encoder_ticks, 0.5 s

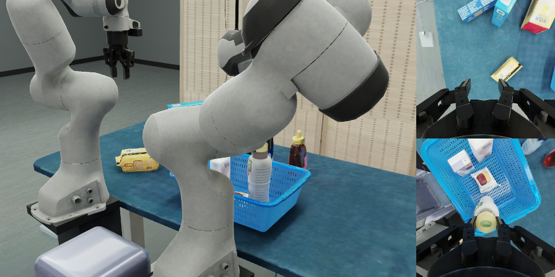R joints -117 62 130 -165 -46 108 -61, 283 -177 229, 0 0 -100, 92 -39 0, 37. L joints 23 -29 12 -144 6 115 -21, 318 479 319, 0 -1 -100, 12 -99 1, 54. Camera -589 -802 633, 69 64 -34, 68 -73 0
716,2758,3527,168,1530,3273,1355,37,2306,1721,2185,409,2117,3362,1805,54

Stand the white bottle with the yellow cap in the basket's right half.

716,2758,3529,167,1531,3275,1356,67,2306,1721,2185,409,2117,3362,1805,54
